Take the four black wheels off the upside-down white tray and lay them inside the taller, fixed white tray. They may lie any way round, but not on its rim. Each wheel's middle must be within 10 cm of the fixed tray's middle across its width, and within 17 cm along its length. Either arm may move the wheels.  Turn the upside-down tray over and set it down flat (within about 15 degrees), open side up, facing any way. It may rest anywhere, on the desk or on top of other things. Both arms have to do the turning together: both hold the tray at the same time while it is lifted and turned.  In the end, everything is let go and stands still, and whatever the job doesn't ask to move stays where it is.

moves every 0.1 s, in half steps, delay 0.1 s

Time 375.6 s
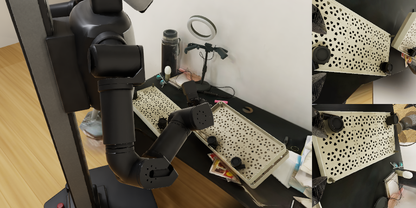C538 R528691479481566573595492531069e487645364 L471694542554563444428500431069e372608544

R407516502489488509500e510490488
R444510499492494506500e506492494
R477504499e505496497
hold
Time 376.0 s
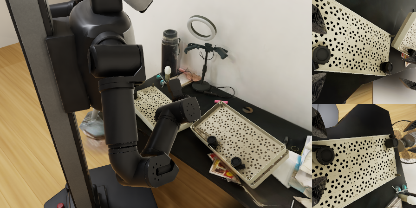C538 R511694480472569567593500538069e488643362 L471694542554563444428500431069e372608544

hold
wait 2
R501506503 L501506498
R498514506 L502514494
R498522508 L503522490
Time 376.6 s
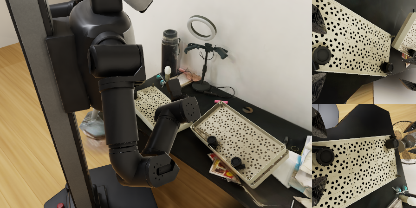C538 R511695480473569567593500538069e489643362 L471695542554563444428501431069e372609544

R494526511 L504526489
R496526511 L506526489
R494526511 L504526489
R496528511 L504526489
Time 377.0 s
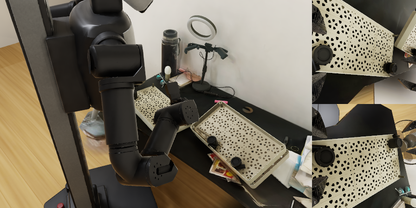C538 R510700481473569567593500538069e488644364 L472700541554563444428501431069e373611544

R494526511 L504526489
R497522510 L505522491
R497518510 L502518492
R498512506500500500460 L502510494497500501460
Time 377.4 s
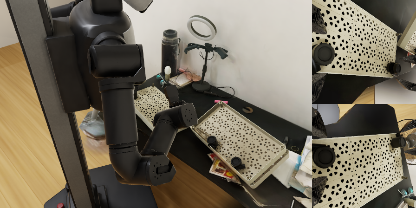C538 R509704483473569567593500538069e487646365 L473705540554563444428501431069e375614545

R499504504500500500460 L500504494497500501460
R501500503501500498460 L499500496498500499460
R501500503502500501460 L499500496498500499460
R500500500502500501462 L499500496500500500460
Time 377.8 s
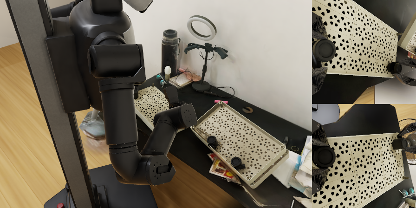C538 R509705484473569567593500538038e487646366 L473705539554563444428500431049e375615545

R501502498500500500462 L499500496499500502460
R500502500500500500462
R500492500 L499492497
R500482500 L499482497
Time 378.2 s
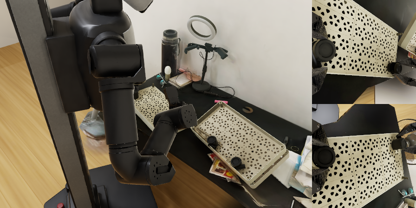C538 R509705484472569567593500538038e487646366 L473705539554563444428500431049e375615545

R504476493 L501476496
R511474487 L503474497
R511478485 L503476497
R509480484 L506478495
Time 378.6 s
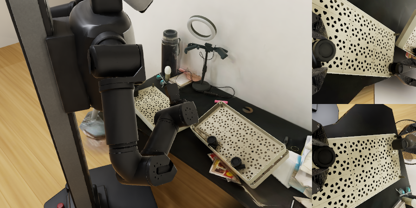C538 R510701482472569567593500538038e488645364 L473701539553563444428500431049e374612545

R511484478 L506482495
R514484477 L506482495
R509490484 L504488495
R507488485 L504488495
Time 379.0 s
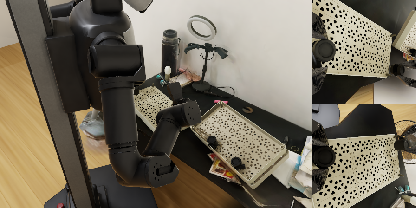C538 R512697479473569567593500538038e488643361 L475698539553563444428500431049e373611545

R508486482 L504484495
R514482477 L506482495
R509488484 L504488495
R508490488 L503490497
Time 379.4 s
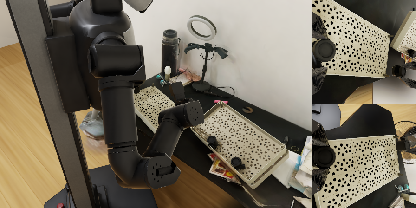C538 R514695475473569567593500538038e489640359 L476696538553563444428500431049e373610545

R507488485 L503488497
R506492489 L501490496
R501498496 L499494496
L499498496
